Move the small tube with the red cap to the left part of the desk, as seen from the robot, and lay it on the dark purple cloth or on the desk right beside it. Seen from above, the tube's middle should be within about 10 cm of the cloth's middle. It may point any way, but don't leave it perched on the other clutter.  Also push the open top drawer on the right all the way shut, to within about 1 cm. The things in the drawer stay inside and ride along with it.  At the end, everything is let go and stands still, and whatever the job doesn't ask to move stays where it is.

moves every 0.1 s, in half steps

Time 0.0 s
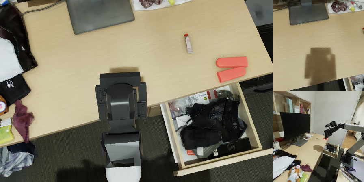C574 R488692301492567574600502508074

R506498519506498502500
R512496537512496504500
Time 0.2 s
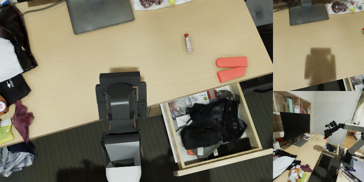C574 R489691301492566575600502508074

R530504557518494503500
R547518570516494502500
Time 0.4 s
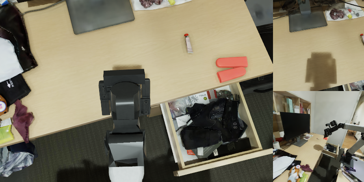C574 R490689304492562578600503508074

R566546585513492500494
R577572591507490498494
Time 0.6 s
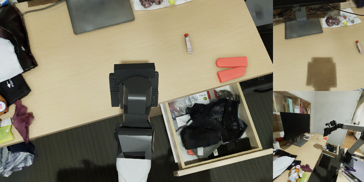C574 R498690312493557582600502507067

R591592591504488495495
R597600591502488494500
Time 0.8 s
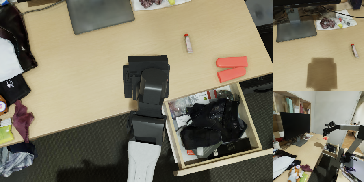C574 R506695319494556583600501506065

R599604587501486496494
R601602586502486497500
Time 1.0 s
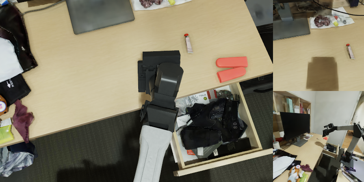C574 R515704325494557582600501507062

R599592587504488498495
R600576593507488498500
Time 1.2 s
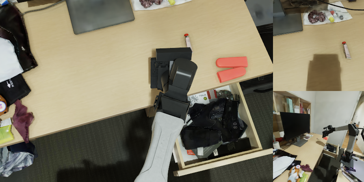C574 R524712331494558581600501507058

R599570595508488496495
R599576592507488498500
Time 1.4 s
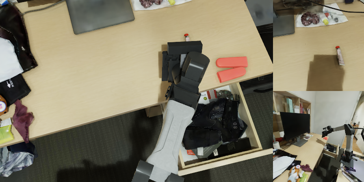C574 R532716339493556582600500508056

R591580579503490500500
R585584567500492500500
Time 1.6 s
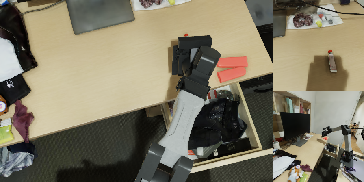C574 R541721346493555583600499509055

R569576552499492502500
R556566545500494500500
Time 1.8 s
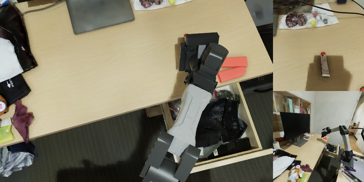C574 R547725351493555583600499509055

R540554533499494502495
R529548522499494502495
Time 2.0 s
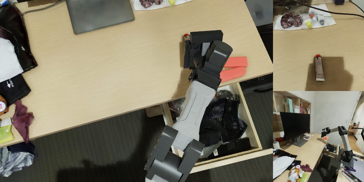C574 R550727354494554584600498509049

R516542509496494502500
R508542499495496504500
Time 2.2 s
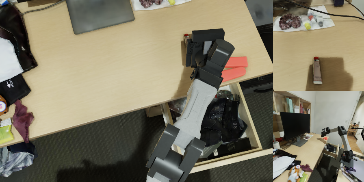C574 R551727355493553585600497509050

R504542495495496504500
R500544493494496505500
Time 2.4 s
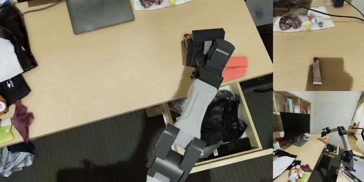C574 R551726355493553585599497510050

R502544491494496505500
R502544491492498504500
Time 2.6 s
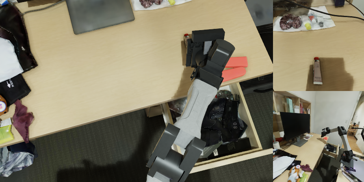C574 R551727355493553585599497510050

R503540492492498504500
R502528494
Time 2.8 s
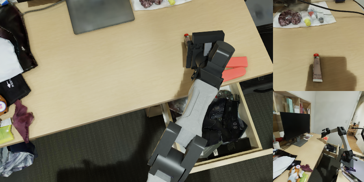C574 R552731355492555583599499511050

R498512496
hold
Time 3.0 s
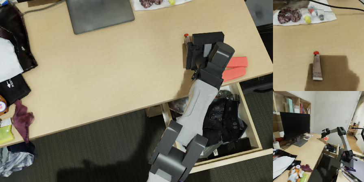C574 R552733354491555583599499511050

R497494500
R498494499
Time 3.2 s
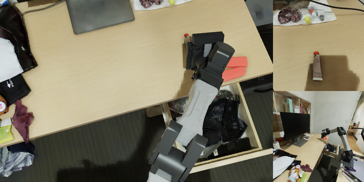C574 R552732355491555583599499511050

R498496499
R495500496
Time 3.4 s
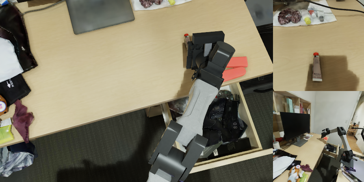C574 R552732355491555583599499511050

R495500496
R497500498
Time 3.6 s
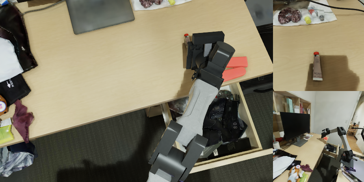C574 R552732354491555583599499511050

hold
hold
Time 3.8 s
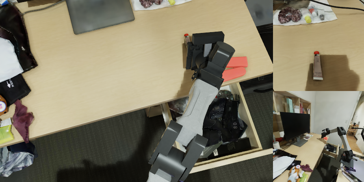C574 R552732354491555583599500511050

hold
R499496502
R498502513
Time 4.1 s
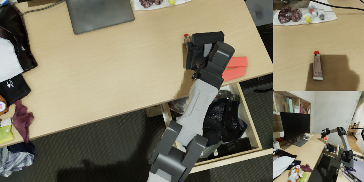C574 R552732354491556583599500511050

R495508524
R494516545
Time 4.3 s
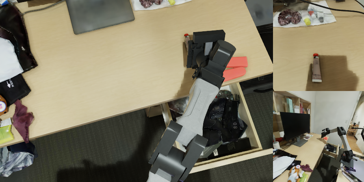C574 R553730356492554584599498511050

R488536559496500502500
R477554570492500504500
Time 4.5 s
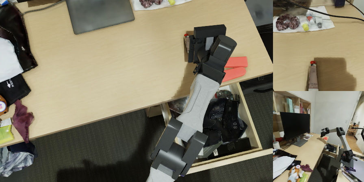C574 R554730360492552585599497512050

R469566572489500504500
R470566560489502504500
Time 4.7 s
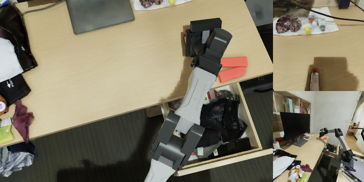C574 R551733369489552585599497515050

R480564547489504504500
R489560532489506504500
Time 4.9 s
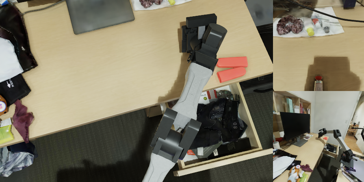C574 R549735372487552584599498517050

R498560523492508504500
R499560514492508504500
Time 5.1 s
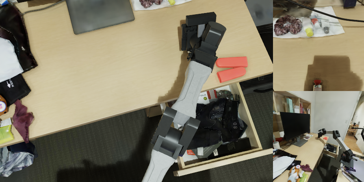C574 R549738375487552584599498516050

R498562513493506502500
R494558508493506502500
